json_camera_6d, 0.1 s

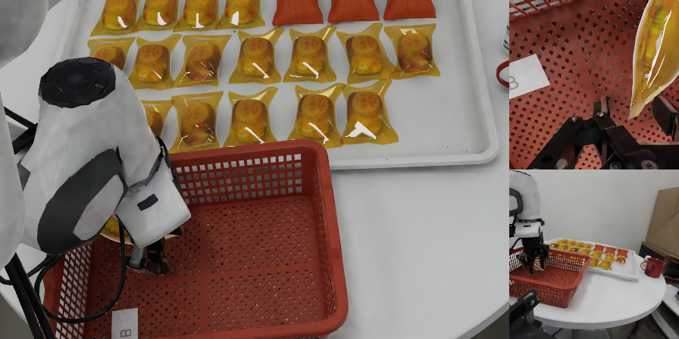R -107 98 1017, 15 52 84, 22 -84 49, 50. Camera 855, -12 -64 -76
{"arm": {"position": [-0.107, 0.098, 1.017], "rotation": [-0.965, -0.111, 0.239, 0.218, -0.844, 0.489], "gripper": 0.050}}

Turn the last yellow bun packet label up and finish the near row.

{"arm": {"position": [-0.107, 0.095, 1.015], "rotation": [-0.966, -0.108, 0.237, 0.214, -0.846, 0.489], "gripper": 0.050}}
